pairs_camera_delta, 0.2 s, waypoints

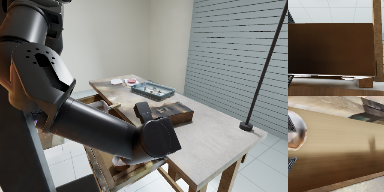R -53 219 605, -43 46 77, 84 -10 53, 39. L -480 110 1043, 83 -1 56, 17 -95 -26, 73. Camera 390, 0 -93 -38

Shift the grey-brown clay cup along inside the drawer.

R: position x=-12 y=+17 z=+20 rotation rx=+0.1 ry=+0.0 rz=+0.0 grip=-1 | L: position x=-4 y=+3 z=-2 rotation rx=+0.2 ry=-0.1 rz=+0.3 grip=-41
